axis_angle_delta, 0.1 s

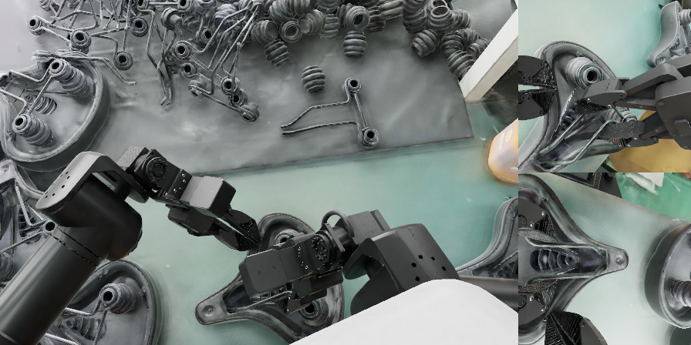R 235 8 103, -7 38 -92, 98 20 0, 48. L 311 29 97, -38 -59 -71, -84 55 -1, 0. Camera 164 41 908, 32 -4 -95, -14 -99 0

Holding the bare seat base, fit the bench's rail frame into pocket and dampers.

right position: 0.0 0.0 0.0; rotation: 0.04 0.68 -0.74 0.5; gripper: 6.4
left position: -0.1 0.1 -0.2; rotation: 0.93 0.36 0.10 0.4; gripper: 0.0
